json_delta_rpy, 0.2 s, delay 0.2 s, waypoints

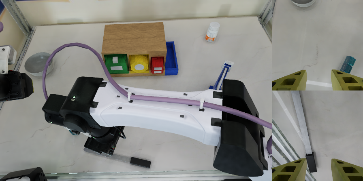R 129 105 96, 6 -5 -100, 93 -37 8, 29. L 238 342 211, 50 8 -86, 15 -99 -1, 29. Camera -41 14 619, 54 4 -84, -1 -100 -5

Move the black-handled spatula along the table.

{"right": {"position": {"x": -15.9, "y": 12.1, "z": -22.0}, "rotation": {"roll": 0.8, "pitch": 4.1, "yaw": 7.4}, "grip": 0.32}, "left": {"position": {"x": -0.2, "y": -1.1, "z": 0.3}, "rotation": {"roll": 0.0, "pitch": 0.3, "yaw": 0.1}, "grip": 0.32}}
